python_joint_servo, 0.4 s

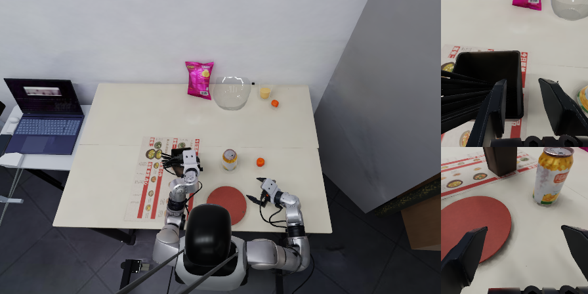R joints -5 -47 -7 -12 27 22 59, 273 -150 94, 46 79 -41, 86 -51 -1, 83. L joints -42 8 1 -20 -63 74 70, 383 115 140, 86 11 -50, 12 -99 -1, 36. Camera -81 -38 1116, 47 3 -88, 3 -100 -2
right.servo_j([-0.080, -0.818, -0.114, -0.212, 0.470, 0.376, 1.021])
right.gripper.move(0.083)
left.servo_j([-0.737, 0.140, 0.022, -0.342, -1.104, 1.296, 1.230])
left.gripper.move(0.036)

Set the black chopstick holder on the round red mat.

left.servo_j([-0.828, 0.199, -0.022, -0.075, -1.004, 1.193, 1.070])
left.gripper.move(0.024)
